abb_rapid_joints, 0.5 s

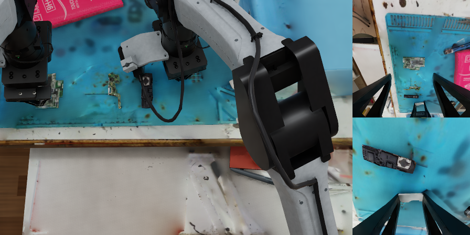R joints 26 136 110 -64 0 -81, 410 -26 14, 1 0 -100, 96 30 0, 45. L joints -4 112 86 -65 0 -97, 360 207 72, -2 0 -100, 100 6 -2, 84. Camera -3 13 858, 35 -4 -94, -2 -100 3
T_ROB_R: MoveAbsJ [26.5,135.9,110.2,-64.0,0.1,-80.8], vmax, fine, tool0;
T_ROB_R: g_MoveTo 45.4;
T_ROB_L: MoveAbsJ [-3.7,112.2,85.7,-64.7,-0.2,-97.0], vmax, fine, tool0;
T_ROB_L: g_MoveTo 84.2;

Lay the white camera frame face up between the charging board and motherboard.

T_ROB_R: MoveAbsJ [26.5,135.3,113.4,-65.9,0.2,-80.3], vmax, fine, tool0;
T_ROB_R: g_MoveTo 38.4;
T_ROB_L: MoveAbsJ [-3.4,106.1,81.3,-61.4,4.4,-96.4], vmax, fine, tool0;
T_ROB_L: g_MoveTo 85.3;
